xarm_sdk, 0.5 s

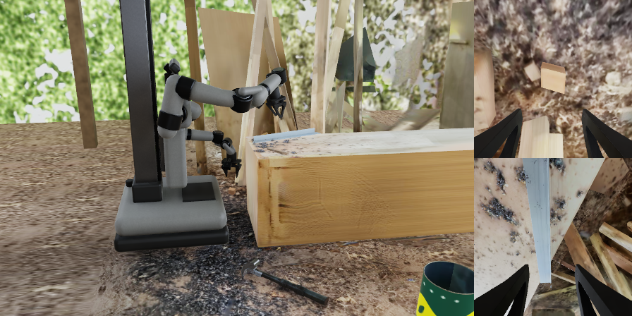R 483 101 526, 25 8 -97, -29 96 0, 43. L 289 363 114, 0 -1 -100, -92 38 -1, 56. Camera 10 -1809 1018, 13 93 -34, 99 -14 0
right.set_servo_cartesian([482.6, 100.7, 526.2, -179.9, 15.2, -162.9])
right.set_gripper_position(406)
left.set_servo_cartesian([288.9, 363.0, 113.9, -179.7, -0.2, -112.5])
left.set_gripper_position(533)

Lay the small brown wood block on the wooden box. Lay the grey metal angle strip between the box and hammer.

right.set_servo_cartesian([482.9, 94.6, 445.0, -180.1, 14.9, -163.2])
right.set_gripper_position(404)
left.set_servo_cartesian([290.8, 368.8, 32.0, -179.9, -0.3, -112.7])
left.set_gripper_position(530)
